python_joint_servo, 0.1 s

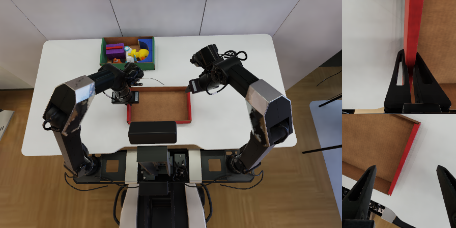R joints 28 105 -83 51 12 12, 283 -138 128, 18 31 -94, 33 -91 -24, 75. L joints -36 116 -80 53 1 -37, 257 146 39, 1 2 -100, 2 -100 -2, 9. Camera -48 -36 820, 31 0 -95, -1 -100 0
right.servo_j([0.497, 1.829, -1.456, 0.884, 0.209, 0.205])
right.gripper.move(0.075)
left.servo_j([-0.630, 2.017, -1.389, 0.928, 0.020, -0.653])
left.gripper.move(0.009)

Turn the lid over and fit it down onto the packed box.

right.servo_j([0.446, 1.767, -1.372, 0.767, 0.320, 0.097])
left.servo_j([-0.633, 1.881, -1.323, 0.808, 0.107, -0.646])
left.gripper.move(0.000)
